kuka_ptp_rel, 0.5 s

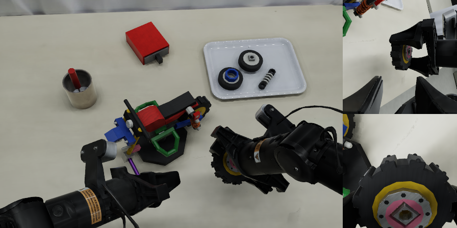R joints 40 74 -39 0 40 76, 209 -136 126, 26 21 -94, -57 -75 -33, 87. L joints -61 65 -26 -3 -6 -60, 153 6 206, 41 -78 -48, -22 -60 77, 37. Camera -6 20 737, 47 -5 -88, -4 -100 4

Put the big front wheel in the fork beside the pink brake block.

R: PTP_REL {A1 8.25, A2 -5.38, A3 1.06, A4 -0.83, A5 -2.81, A6 13.69}
R: GRIP(46.8)
L: PTP_REL {A1 -1.56, A2 -0.75, A3 5.67, A4 3.34, A5 -10.65, A6 -2.13}
L: GRIP(38.2)
